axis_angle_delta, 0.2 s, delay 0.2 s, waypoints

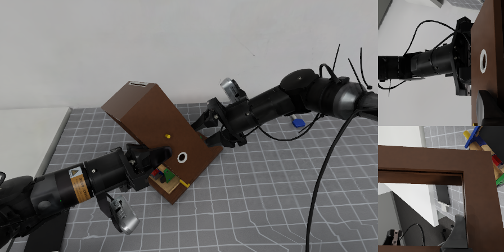R 318 19 214, 0 84 -55, -12 -55 -83, 53. L 231 93 278, 53 -82 -19, 69 55 -46, 6. Camera 11 38 597, 66 2 -75, 0 -100 -3

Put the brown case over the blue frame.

right position: -0.2 0.4 0.2; rotation: 0.78 0.60 -0.18 3.4; gripper: 5.4
left position: 0.1 0.1 0.0; rotation: 0.96 0.05 0.27 0.2; gripper: 0.0
